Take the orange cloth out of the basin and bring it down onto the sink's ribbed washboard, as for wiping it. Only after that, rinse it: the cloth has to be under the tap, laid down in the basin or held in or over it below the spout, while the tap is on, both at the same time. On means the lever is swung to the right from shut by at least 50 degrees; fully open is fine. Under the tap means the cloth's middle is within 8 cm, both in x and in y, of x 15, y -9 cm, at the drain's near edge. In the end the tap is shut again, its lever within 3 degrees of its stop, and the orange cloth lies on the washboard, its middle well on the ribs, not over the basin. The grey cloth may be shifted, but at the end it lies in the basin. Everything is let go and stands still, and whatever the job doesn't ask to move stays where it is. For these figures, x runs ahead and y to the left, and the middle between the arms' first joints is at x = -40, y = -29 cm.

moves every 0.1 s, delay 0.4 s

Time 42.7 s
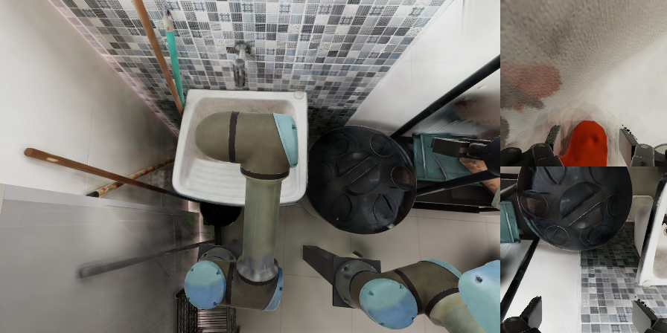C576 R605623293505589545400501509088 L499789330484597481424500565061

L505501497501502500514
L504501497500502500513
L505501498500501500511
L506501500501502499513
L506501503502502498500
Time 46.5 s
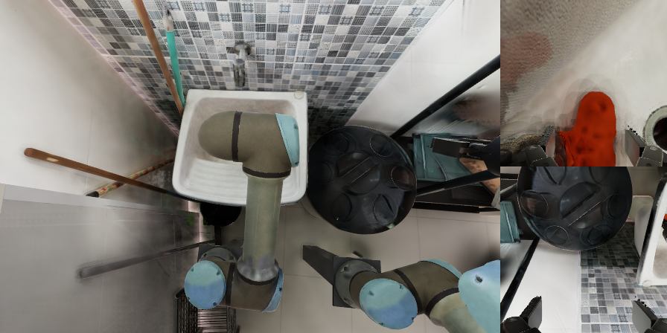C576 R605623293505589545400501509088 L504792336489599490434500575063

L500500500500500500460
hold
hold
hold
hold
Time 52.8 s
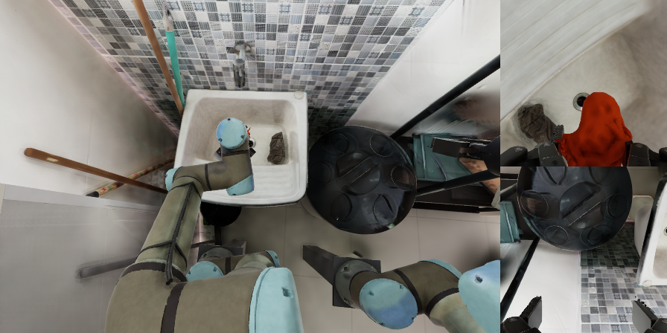C576 R605623293505589545400501509088 L483708327498596529428479566054

L499485519511501498490
L500494508504500499490
hold
hold
hold
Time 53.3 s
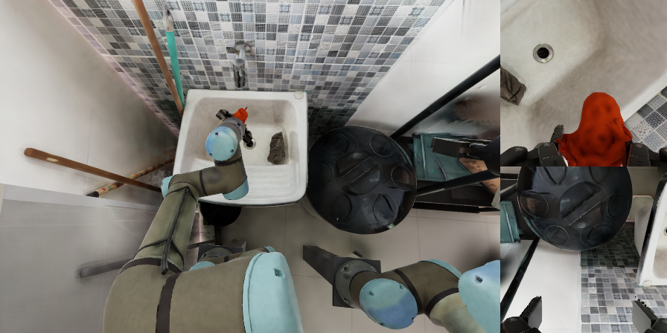C576 R605623293505589545400501509088 L482696342504581558428462558054

hold
R495499506
R480496523501497501500
R457494548502493502500
R431494569502489504500
R406497582502486505500
R384503587502484506500
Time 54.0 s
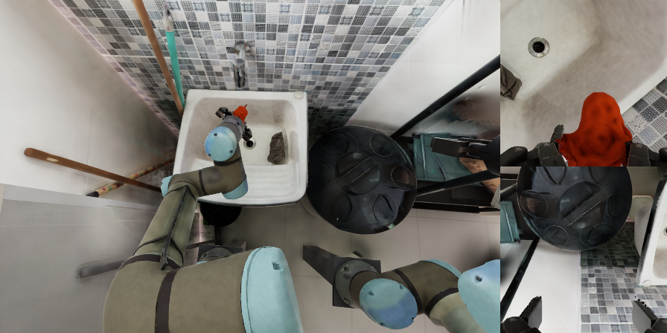C576 R604623294505589545400501508088 L482695343505580559428461558054

R366512584502483506500
R410511552501489504500
R404516543501489504500
R390522540501488504500
R402521533501490504500
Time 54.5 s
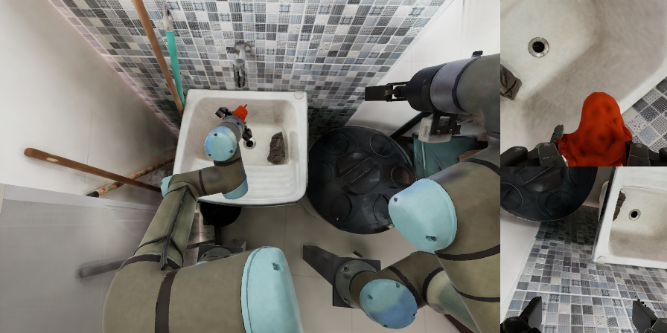C576 R566622327490587547401494489088 L482695343505580560428461558054

R411524523500491503500
R413525516500491504500
R398531516500490504500
R436521506500494503500
R472510502
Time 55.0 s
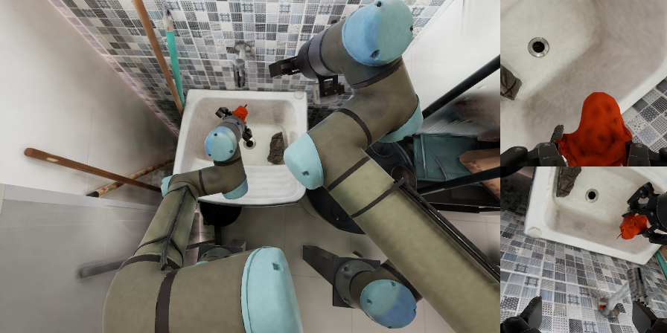C576 R521630347476586546405488471088 L482695343505580560428461558054

R492503501
hold
hold
hold
hold
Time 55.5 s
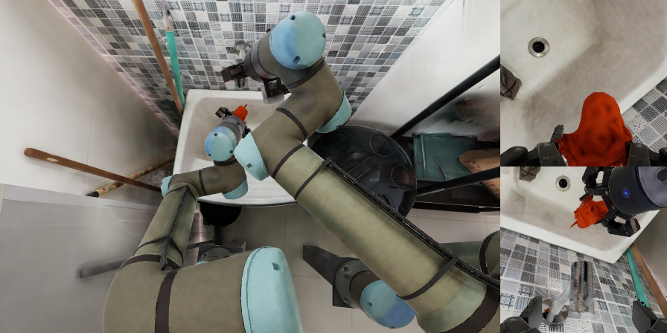C576 R492639352468584543409484462088 L482695343505580560428461558054

R498503501501500500483
R497505502501500500483
R497508503500500499467
R497509504500500499482
R497509504500500500466
R496508504500500500482
R497510503500500500467
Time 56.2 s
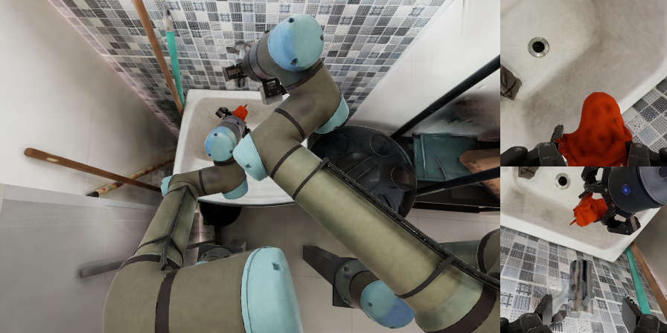C576 R491640352468584544409485462070 L482695343505580560428461558054

R497509504500500499482
R501506504500493502484
R505504503500486505500
R510502504500481507500
R510504504500482506500
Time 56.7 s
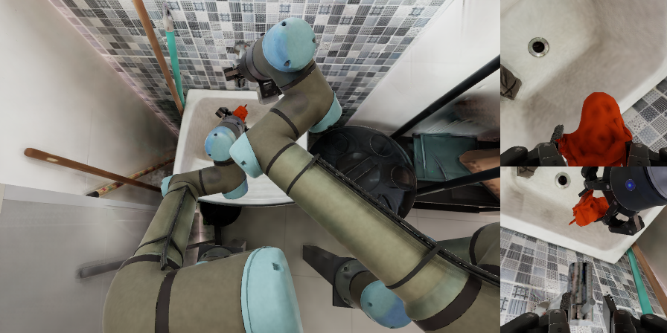C576 R489643354468584544409485462027 L482695343505580560428461558054

R507503504500489504500
R505501504500490504500
R504501504500490504500
R505503504500488504500
R504502504500489504500
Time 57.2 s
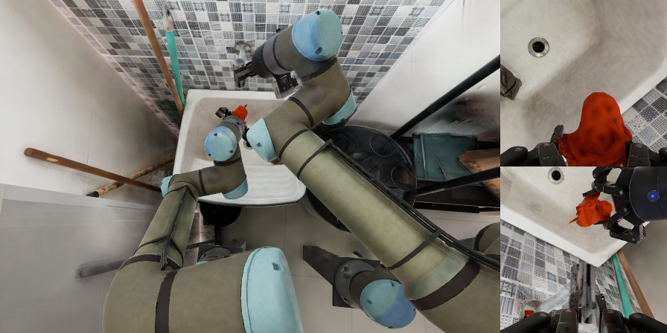C576 R491645356453581535421479443018 L482695343505580560428461558054

R504502505500490504500
R504502505500490504500
R504502504500492503500
R503502503500493502500
R502502504500494502500
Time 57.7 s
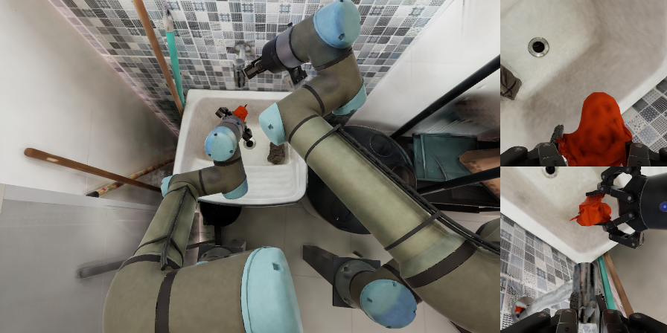C576 R493645357443578526433474431018 L482695343505580560428461558054

R502502504500494502500
R502501503500494502500
R502501502500494502500
R502501502500495502500
R502502503500497502500
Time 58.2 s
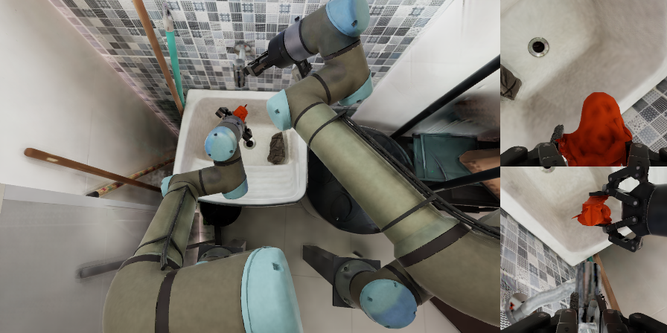C576 R494646359436575519443471423018 L482695343505580560428461558054

R502502503500497501500
R501501503500496501500
R501501502500495501500
R501501502500495502500
R502502503500495502500
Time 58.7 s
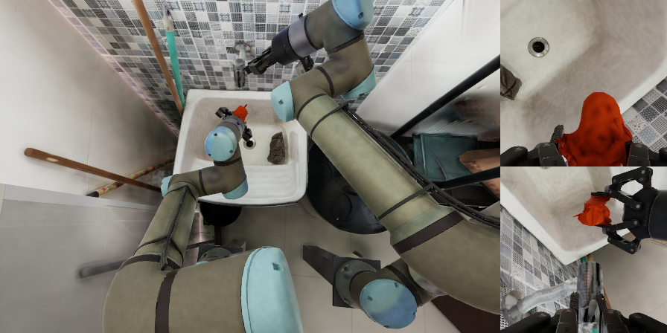C576 R494646360433573514450470419018 L482695343505580560428461558054

R502502503500495502500
R501502503500496502500
R501501502500496501500
R501501502
hold
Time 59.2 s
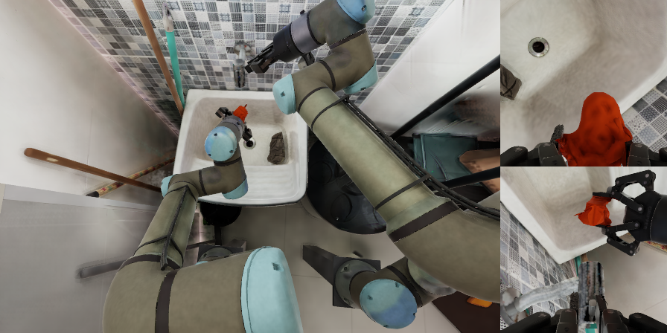C576 R495647361430571509458469415018 L482695343505580560428461558054

hold
hold
hold
hold
hold
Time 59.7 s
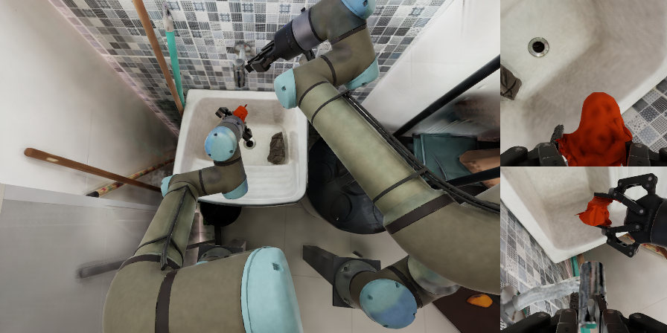C576 R495647361429570506462468413018 L482695343505580560428461558054

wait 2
R500499497499507498500
R501498494498514496500
R499497491499518494500
R498495491500517494500
R496495491500516494500
R495495492500516495500
R494495493500516495500
R493495493500516494500
R493495493500516494500
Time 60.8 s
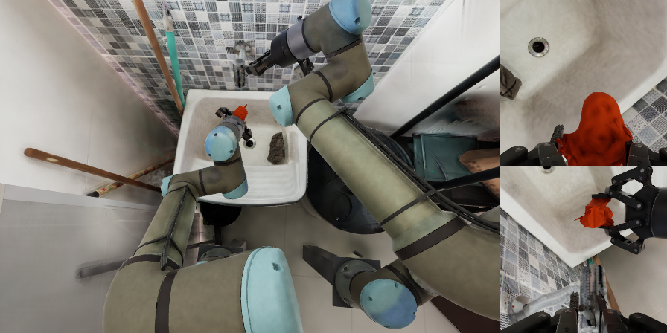C576 R495647359437575519442471424018 L482695343505580560428461558054

R493496493500516494500
R493496494500516494500
R492496494500516494500
R492496496500514495500
R492496497500513496500
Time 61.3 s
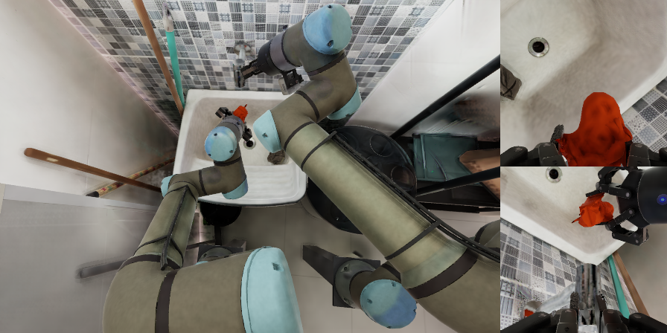C576 R493646357452581534422477442018 L482695343505580560428461558054

R493496498500511496500
R493497498500510496500
R494498499500508497500
R495499499500506498500
R496499499500505499500
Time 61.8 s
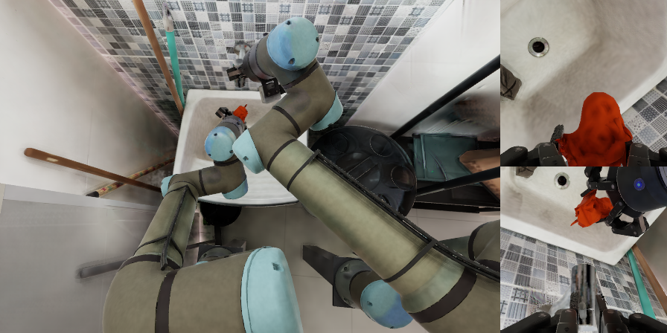C576 R490645355468585543409484462018 L482695343505580560428461558054

R496499499500505499500
R496499499500505498500
R496499499500504498500
R496499499500504498500
R496499500500504499500
